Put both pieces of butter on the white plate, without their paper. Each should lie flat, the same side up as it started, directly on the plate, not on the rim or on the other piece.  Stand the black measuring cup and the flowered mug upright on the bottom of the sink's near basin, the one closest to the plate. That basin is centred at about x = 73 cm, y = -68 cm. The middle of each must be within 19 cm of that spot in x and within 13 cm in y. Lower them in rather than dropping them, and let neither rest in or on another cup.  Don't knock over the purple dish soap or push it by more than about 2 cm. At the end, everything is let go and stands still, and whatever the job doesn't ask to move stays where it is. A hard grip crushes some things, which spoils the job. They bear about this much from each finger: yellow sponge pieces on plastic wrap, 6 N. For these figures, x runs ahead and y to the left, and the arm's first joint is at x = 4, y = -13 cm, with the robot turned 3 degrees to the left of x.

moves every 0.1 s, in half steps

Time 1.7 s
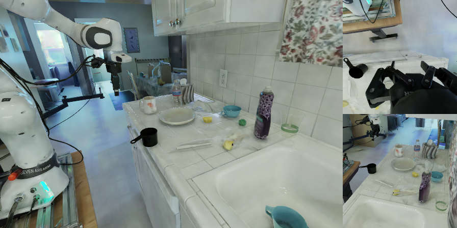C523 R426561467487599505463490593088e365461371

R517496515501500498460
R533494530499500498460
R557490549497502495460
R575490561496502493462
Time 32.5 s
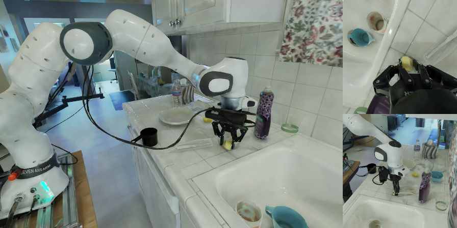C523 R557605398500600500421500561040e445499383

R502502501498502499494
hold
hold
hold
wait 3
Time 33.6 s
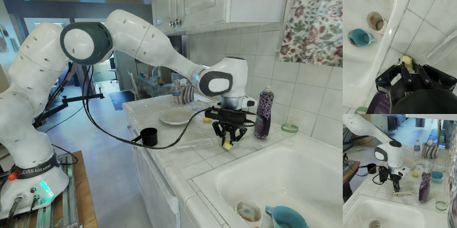C523 R557605399500600500421500562028e445499384

hold
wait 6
R499484502
R499466502
R499438502
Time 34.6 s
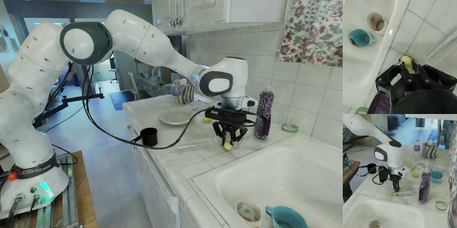C523 R557604398500600500421500562029e445499384

R499412502
R496420501
R492440500
R489464501
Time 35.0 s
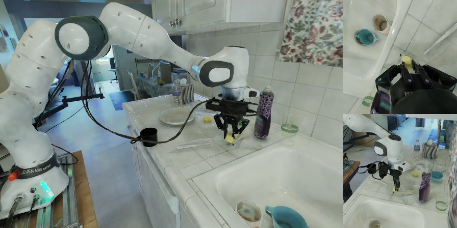C523 R558596398502600500421502562029e443496383

R489480501
R489486501
R490486499
R494486500
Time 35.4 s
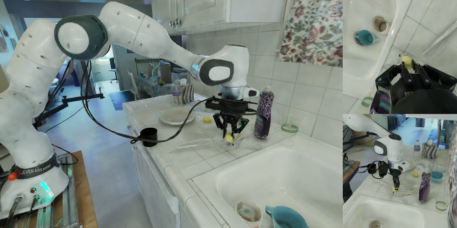C523 R557595398501600500421501562029e443495383

R496488501
R498490501
R498494501
R499498502
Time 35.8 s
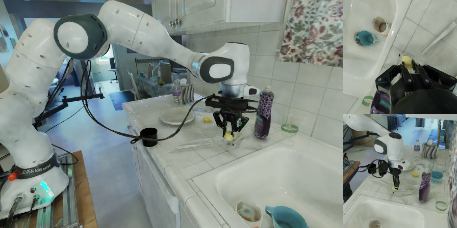C523 R557593398500600500421500562029e442495383

hold
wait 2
R476496519
R455488536
R448486538
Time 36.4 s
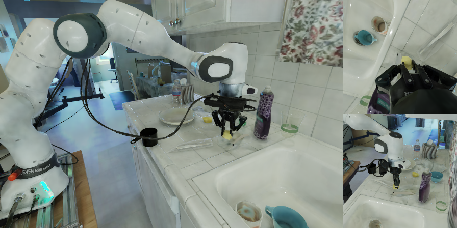C523 R556593400499600500421500561029e442494384

R435482549
R428478553501504496500
R420478557502506494500
R432484546502504494500
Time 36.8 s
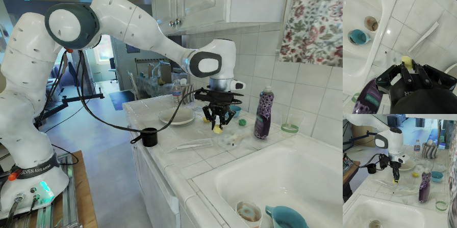C523 R548590408498600500421499561029e436488386

R429484547502504494500
R429486549502504494500
R425486556502506494500
R437488549502504494500
